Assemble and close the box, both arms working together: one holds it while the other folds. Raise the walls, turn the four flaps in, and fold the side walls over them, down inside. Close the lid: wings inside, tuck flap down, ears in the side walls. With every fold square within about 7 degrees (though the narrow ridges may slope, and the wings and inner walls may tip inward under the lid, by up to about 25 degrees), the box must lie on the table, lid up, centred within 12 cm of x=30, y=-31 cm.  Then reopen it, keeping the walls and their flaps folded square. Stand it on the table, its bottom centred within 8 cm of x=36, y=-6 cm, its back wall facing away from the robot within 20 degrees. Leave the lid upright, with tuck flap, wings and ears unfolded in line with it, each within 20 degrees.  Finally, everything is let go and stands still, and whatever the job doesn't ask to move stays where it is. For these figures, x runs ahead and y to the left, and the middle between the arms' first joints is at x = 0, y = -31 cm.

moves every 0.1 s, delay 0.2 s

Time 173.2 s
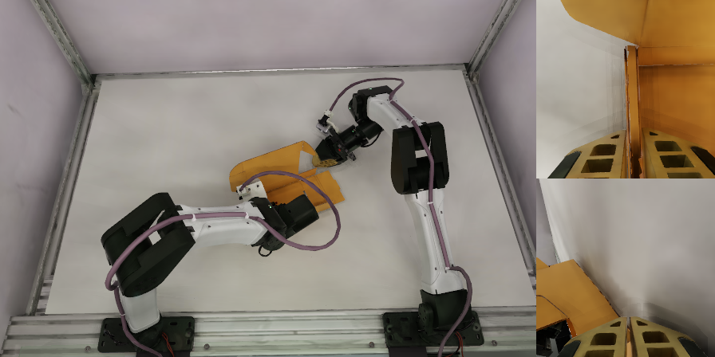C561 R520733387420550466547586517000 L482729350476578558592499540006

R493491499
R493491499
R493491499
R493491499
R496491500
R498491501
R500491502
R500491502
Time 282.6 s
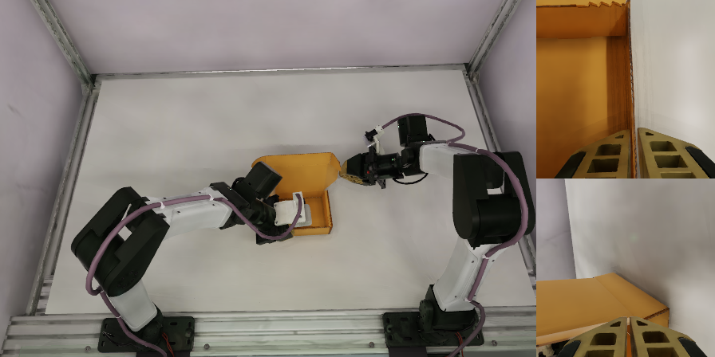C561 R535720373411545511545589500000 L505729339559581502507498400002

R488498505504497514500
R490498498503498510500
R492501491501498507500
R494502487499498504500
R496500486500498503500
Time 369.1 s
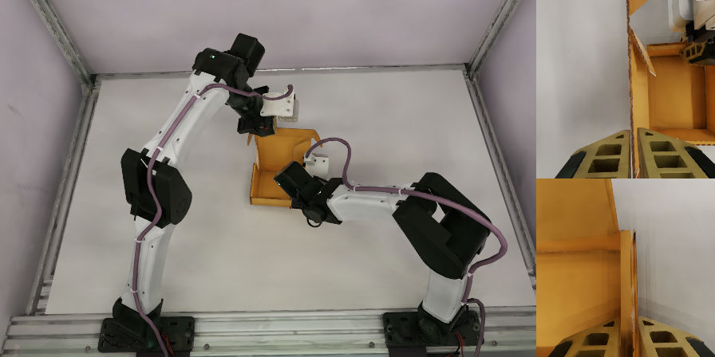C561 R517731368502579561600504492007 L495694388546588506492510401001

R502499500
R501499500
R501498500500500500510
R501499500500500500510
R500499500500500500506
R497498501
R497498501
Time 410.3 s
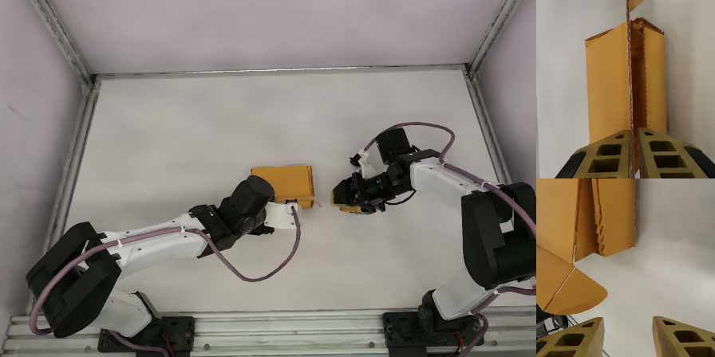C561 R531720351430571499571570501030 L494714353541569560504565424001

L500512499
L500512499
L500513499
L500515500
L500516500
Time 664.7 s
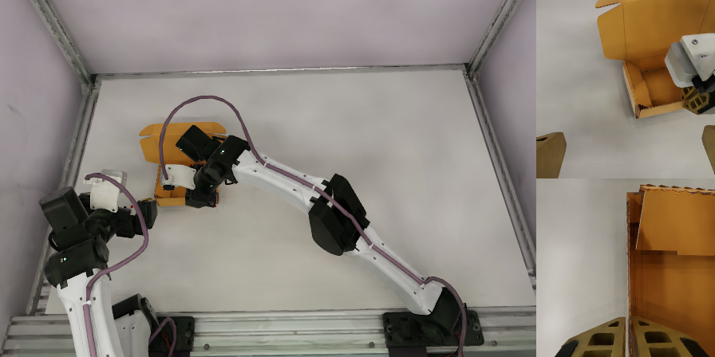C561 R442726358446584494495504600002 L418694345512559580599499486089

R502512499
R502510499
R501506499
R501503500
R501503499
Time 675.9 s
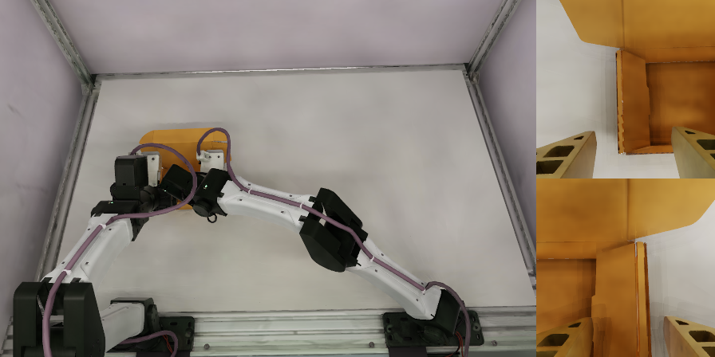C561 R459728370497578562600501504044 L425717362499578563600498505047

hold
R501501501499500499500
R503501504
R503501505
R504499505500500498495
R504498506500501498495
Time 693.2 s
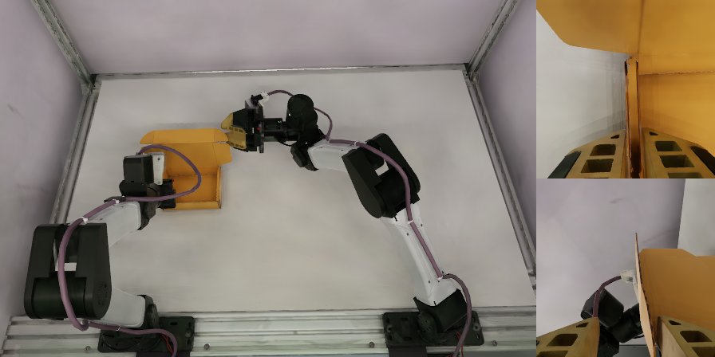C561 R463698390400496494496600495036 L423730370497579561600500504007

R489513506492504497500
R492513506492504497500
R494513506493504496500
R497513506493504496500
R498512506494504497500
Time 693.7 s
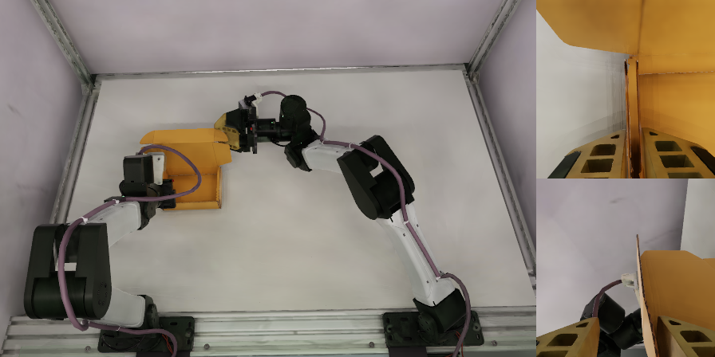C561 R460698390400495494495600494036 L423730370497579561600500504007

R498512506495503497500
R498511505495503497500
R498511504495502497500
R499508503496502498500
R499505501
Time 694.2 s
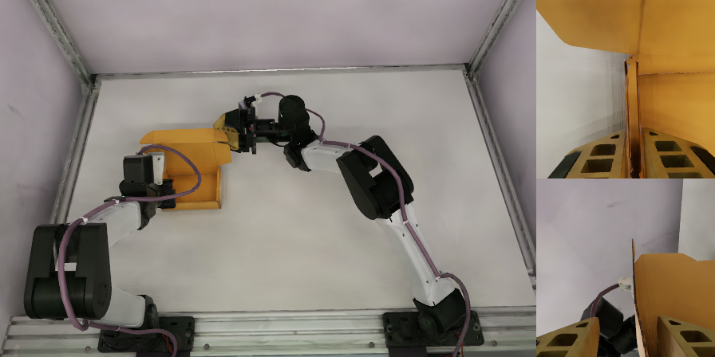C561 R459700391400497496497600491036 L423730370497579561600500504007

hold
hold
hold
hold
R501497500501500500495
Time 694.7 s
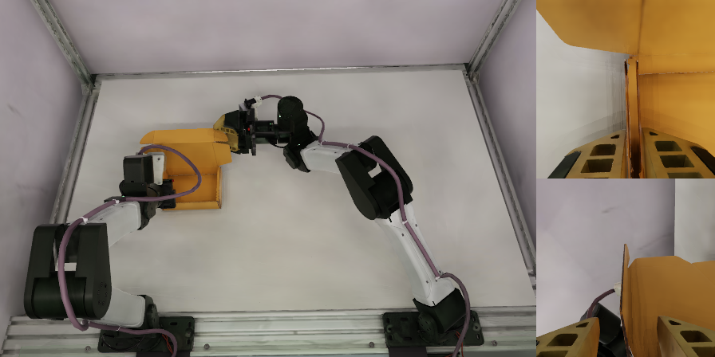C561 R459702391400498498498599488036 L423730370497579561600500504007

R501496500501499500495
R501496500501499500494
R501496500501500500494
R501495500501500501494
R501495500501499501494
R501495500501499501494
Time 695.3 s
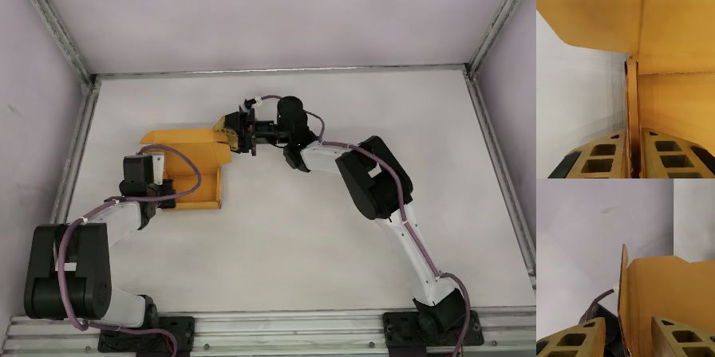C561 R459702391400499498499599487027 L423730370497579561600500504007

R501495500501500501494
R501495500501500501494
R501496500501500501494
R501495499501499501495
R501496499
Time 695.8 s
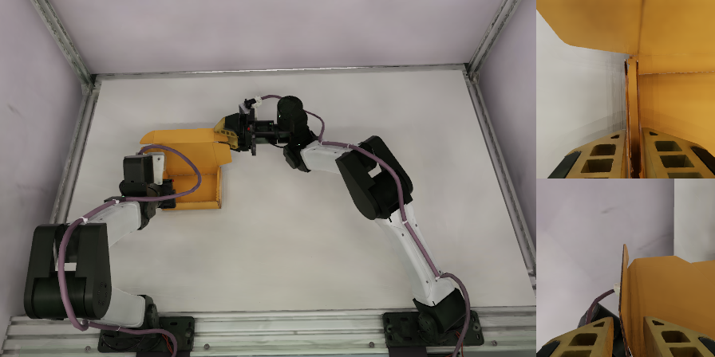C561 R459702391400498498499599487017 L423730370497579561600500504007

R501496500
R500496500
R500496500
R500496499502500500495
R500497499502500500495
R500497499501500500495
R501497500501500500495
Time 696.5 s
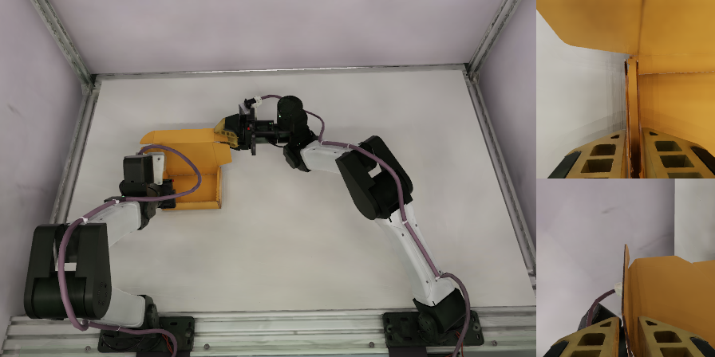C561 R459702391400498498499599487009 L423730370497579561600500504007

R501497500
R500497500
R500497499
R500498499
R500498499
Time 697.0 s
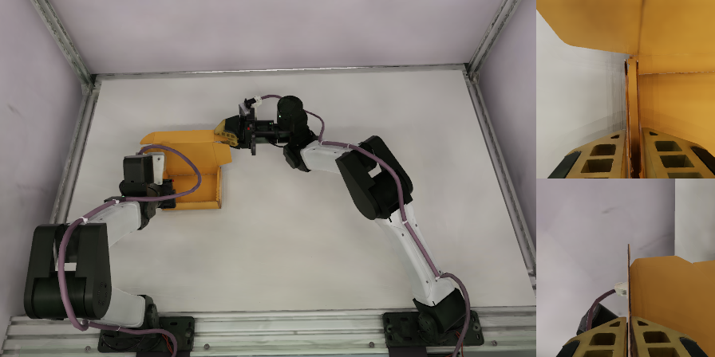C561 R459702391400498498499599487001 L423730370497579561600501504007

R500498499
R500498500
R501498500
R500498500
hold
hold
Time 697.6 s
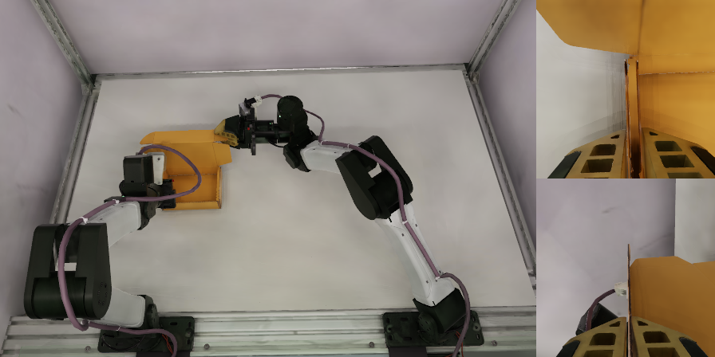C561 R459701391400498498498599488001 L423730370497579561600501504007

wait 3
R500498500508500500500
R500497500516500500500
R500496500521501501500
R500496499522501501500
R500496499523501501500
R501496500523501500500
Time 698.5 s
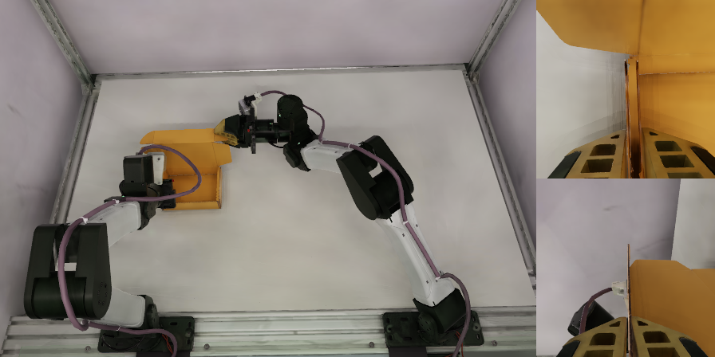C561 R459701391400498497498600501001 L423730370497579561600501504007

R501496500523501500500
R501497499523501500500
R500497498522501501500
R500498498522501501500
R501498498522501501500
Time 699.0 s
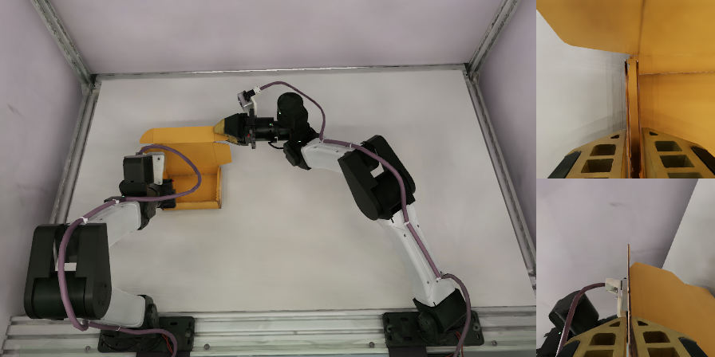C561 R459699391400498497498596528001 L423730370497579562600500504007

R501498497523501501500
R501498497523501500500
R501498496523501500500
R501499496520501500500
R500500495516501500500
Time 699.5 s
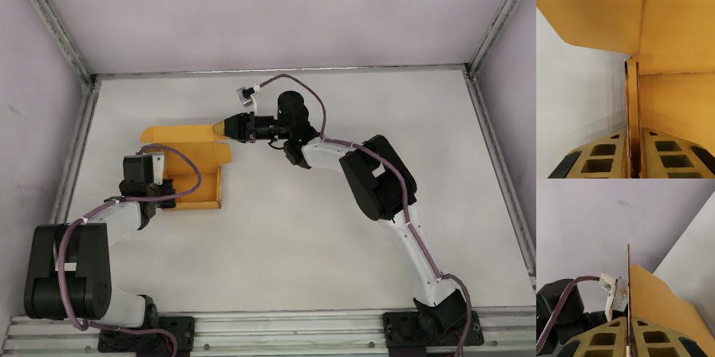C561 R459697391400498497497586550001 L423730370497579562600501504007

R500501496510501500500
R500502496505501500500
R500503497
R500503497
R500503498
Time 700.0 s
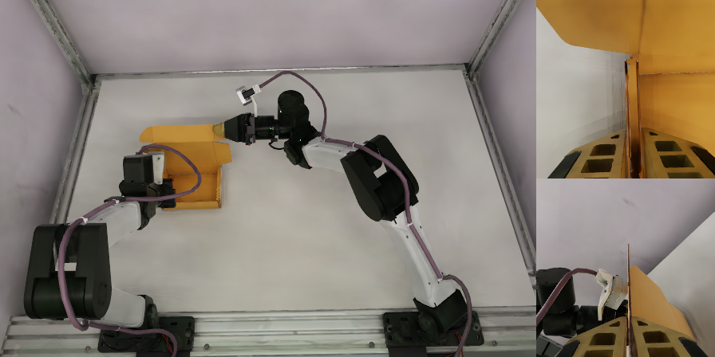C561 R459696390400498497496575566001 L423729370497578562600500504007

R500503498
R500503498
R500503499
R500503500
R500503501
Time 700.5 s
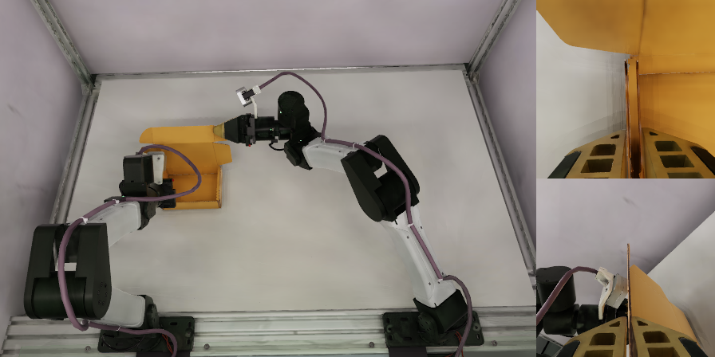C561 R459696389400498497496575566001 L423729370497578562600500504007

R500503501
R500503501
R500502501
R500503501
R500502501505501500500
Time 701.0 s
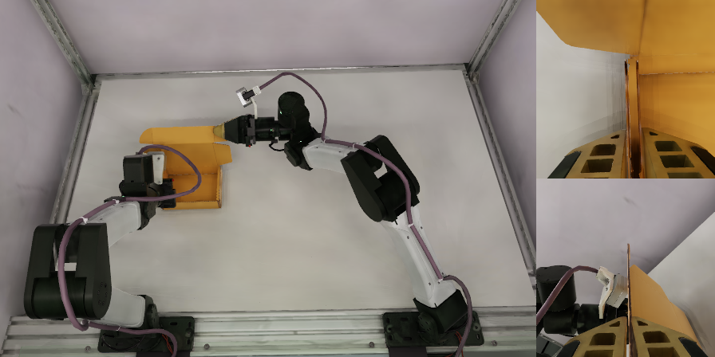C561 R459696389400498497496575566001 L423729370497578562600500504007

R500502501509501500500
R500501500513501500500
R500501500515501500500
R500501499518501500500
R500501498520501500500
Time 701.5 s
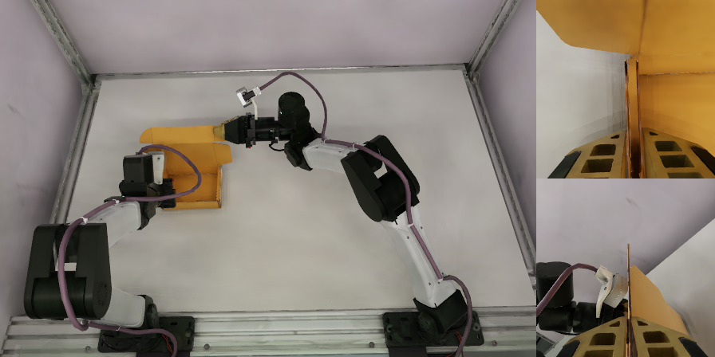C561 R459695389400498497496571571001 L423729370497578562600500504007

R499501497521501500500
R499501496521501499500
R499501496522502499500
R499501496522502499500
R499502496521502499500
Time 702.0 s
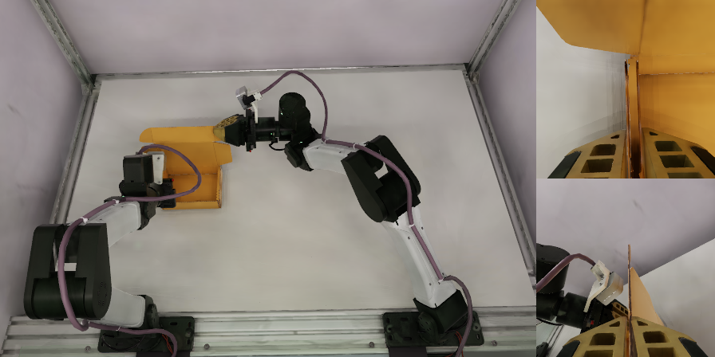C561 R460694388400497496495549587001 L423729370497578562600500504007

R499502497521502499500
R499502497521502499500
R499503497521502499500
R499503496521502499500
R499503496521502499500
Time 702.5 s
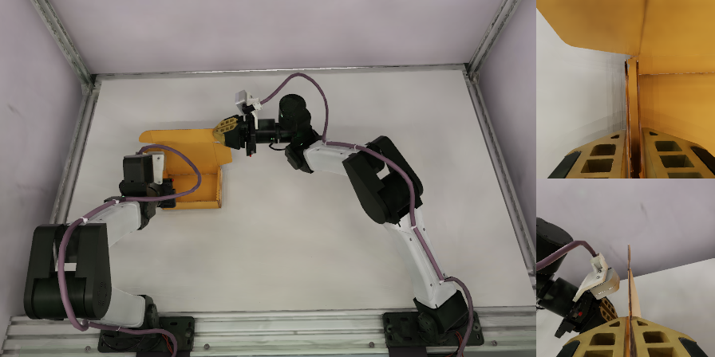C561 R460694386400497496495524597001 L423729370497578562600500504007

R499504496518502499500
R499504497515501499500
R499504498509501499500
R499504500504501499500
R499505500
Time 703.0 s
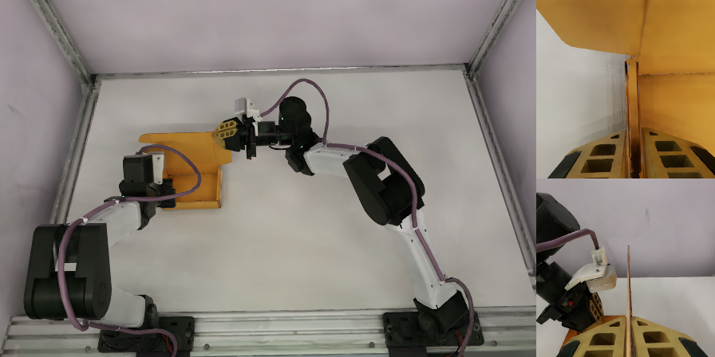C561 R460693384400497496496500600001 L423729370497578562600500504007

R499504500
R499504500
R499504500
R499504500
R499504500
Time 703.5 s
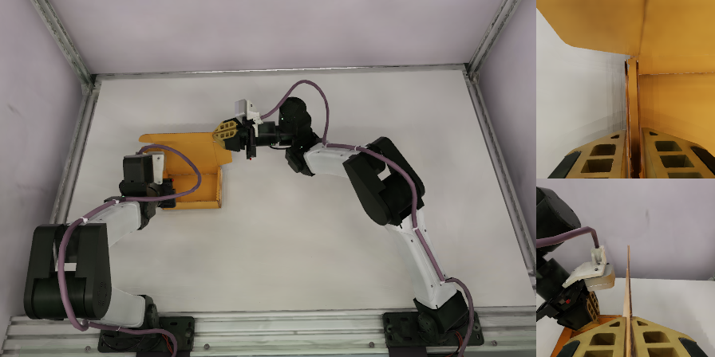C561 R460693384400497496496496600001 L423729370497578562600500504007

R499504500
R500504500
R500504500
R500504500
R500504500
R500504500
R500504500498500499510
R500504500499500499510
R500503500499500499508
R500496500
R500492500503499502500
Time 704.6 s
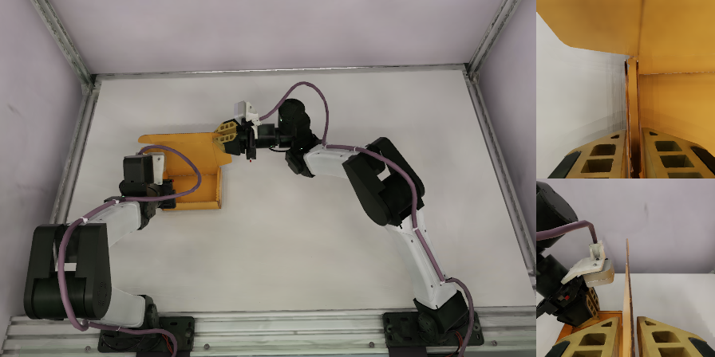C561 R460696384400499498498500600009 L423730370497579561600500504007

R500492500503499502500
R500492500503499502514
R500492500503499502514
R500493500503499502508
R500493500503499502500
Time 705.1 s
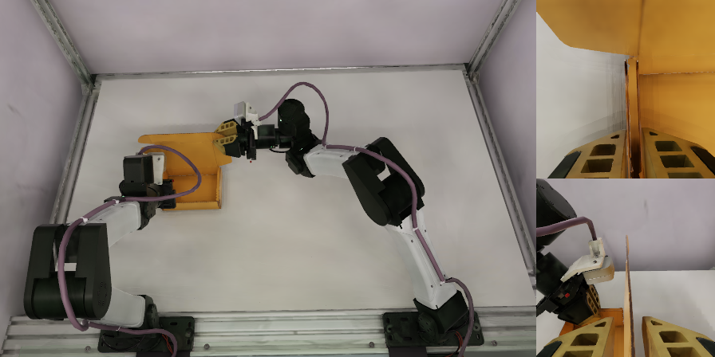C561 R460696384400500498498501600020 L423730370497579561600500504007

R500492500503499502500
R500493500503499502500
R508493501503500502500
R516495501
R529498500501500501507
R541500499500499500507
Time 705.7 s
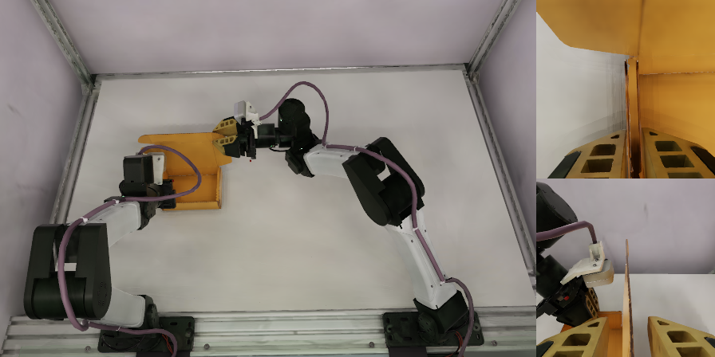C561 R460695384400498497498499600024 L423730370497579561600500504007

R550498501500500500514
R552495501501499500510
R538494497501499501505
R530498487500498493516
R525502478499498485516
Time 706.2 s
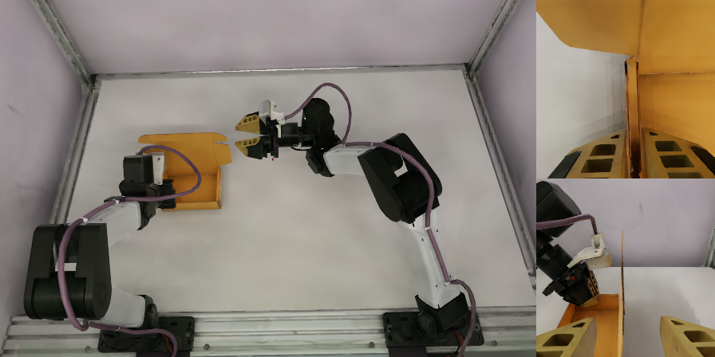C561 R474696386400498499499498600039 L423730370497579561600500504007

R527506473497498479524
R527510474495498477516
R526523479492499479508
R523537480489500479512
R520541481488501480512
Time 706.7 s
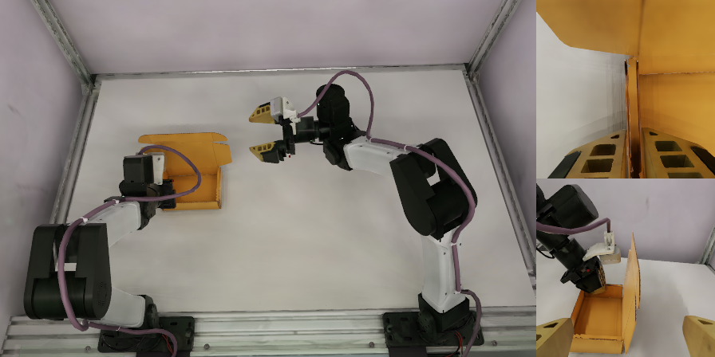C561 R482688380401511498497489599070 L423730370497579561600500504007

R518535481489502482507
R515525485491502486500
R514520485492502488512
R513519485492501489512
R513518484492501489506
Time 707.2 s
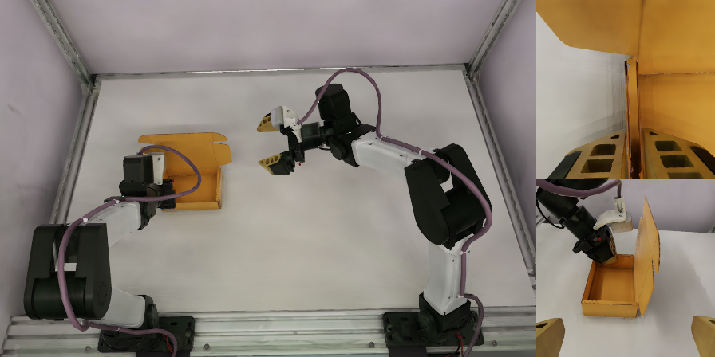C561 R486694376404527498496494600084 L423730370497579561600500504007

R513517484493501489500
R512515483493501489500
R511514486493501491500
R509513488493501492500
R508512490494501494500
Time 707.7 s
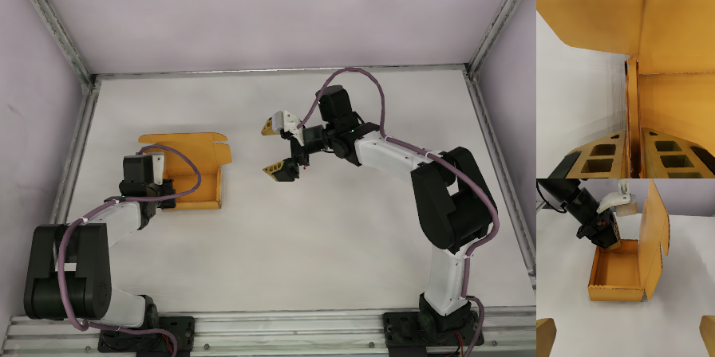C561 R489696374406535498496495600092 L423730370497579561600500504007

R507510490494501495500
R506508491494500496500
R506508490494500496500
R505507491495500497500
R504506493496500498500
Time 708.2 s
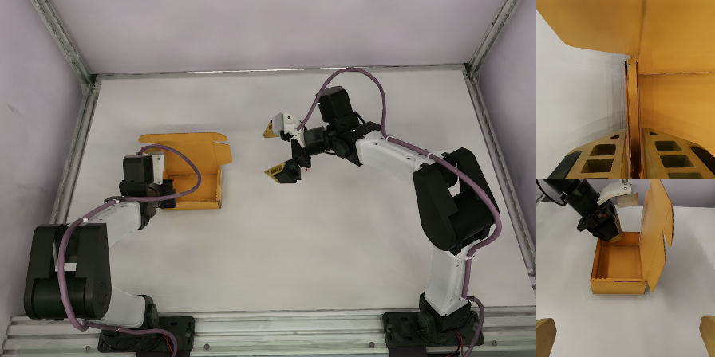C561 R490698373408538499497497600092 L423729370497579562600500504007

R503505496497500499500
R501504498
R501503499
R500502500
hold
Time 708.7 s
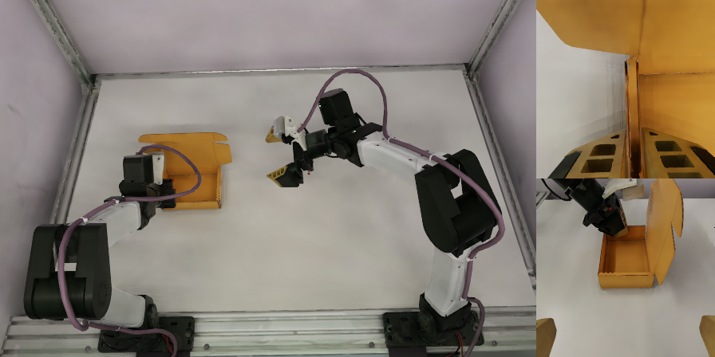C561 R491699371408540497497500600092 L423729370497579562600500504007

hold
hold
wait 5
L500501500500500500516
L500501500500500500516
L500501500500500500510
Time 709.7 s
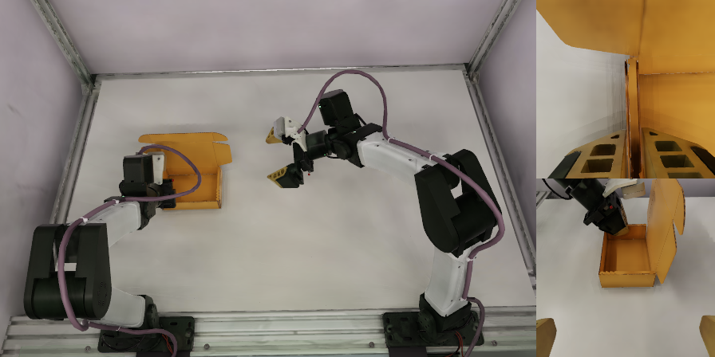C561 R491699371409540497497501600092 L423729370497579562600500504009

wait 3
L500499499
L500496499
L500491495
L500485491
L501474483499500500506
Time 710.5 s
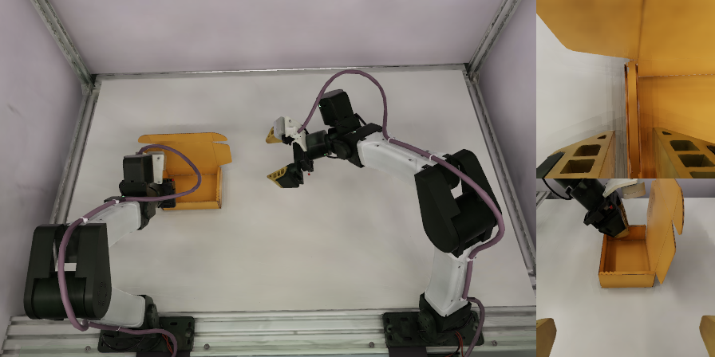C561 R491699371409540497497500600092 L423729370497578562600500504021

L501464476500500500506
L502455468502500500521
L503453461504500500518
L499457457505504500526
L495465456505508499517
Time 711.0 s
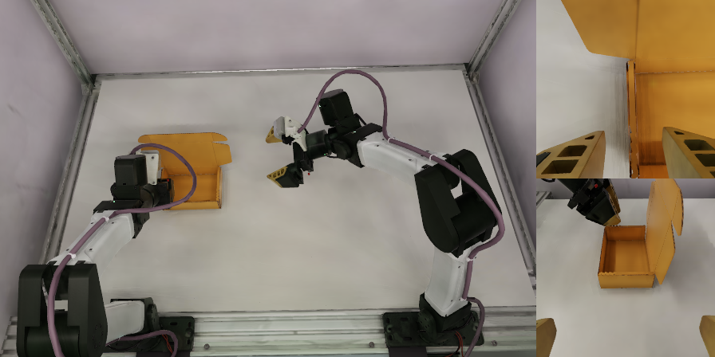C561 R491699371408540497497500600092 L423717365497575566600500504039

L493474455503512499525
L497479455502517499517
L504478457503521499525
L508473459505524498517
L514479471504522498509
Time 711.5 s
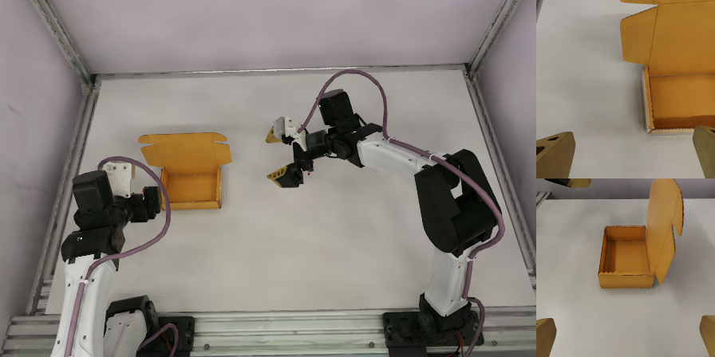C561 R491699371408540497497500600092 L417700353497565576600501503076

L520483484503519498500
L524491492502516498500
L520492494501512498500
L515491496502508498500
L513490497502507499500
